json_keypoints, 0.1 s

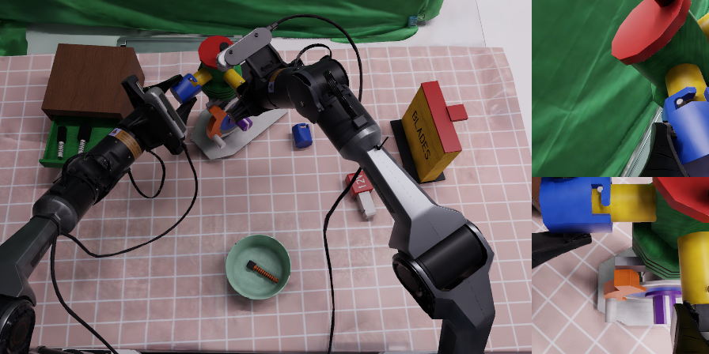R 441 22 221, 45 41 -79, 68 -74 0, 28. L 443 135 212, 82 -52 -24, -52 -48 -71, 35. Camera 10 -3 912, 37 -1 -93, 1 -100 1
{"right": {"points": [387.3, -27.6, 316.3, 424.8, 39.6, 221.2, 457.1, 4.4, 221.1]}, "left": {"points": [344.5, 197.6, 240.8, 428.4, 121.7, 192.5, 456.6, 147.9, 231.2]}}

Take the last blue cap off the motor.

{"right": {"points": [366.1, -46.9, 321.0, 402.3, 20.0, 225.1, 434.9, -15.6, 224.7]}, "left": {"points": [344.5, 197.6, 240.9, 437.4, 130.1, 204.8, 447.7, 139.6, 219.0]}}
